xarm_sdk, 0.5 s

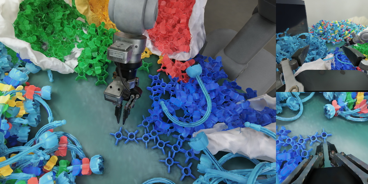R 741 -12 44, 47 33 -82, 57 -83 0, 13. L 418 339 387, 93 -26 -26, -26 -96 2, 88. Camera 801 144 541, -28 -35 -89, -76 65 -2
right.set_servo_cartesian([740.7, -12.1, 44.2, -179.7, -34.9, 34.2])
right.set_gripper_position(130)
left.set_servo_cartesian([418.4, 338.7, 387.3, 174.7, -75.0, -10.1])
left.set_gripper_position(850)

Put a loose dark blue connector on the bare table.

right.set_servo_cartesian([752.1, -4.9, 18.2, -179.8, -35.0, 34.2])
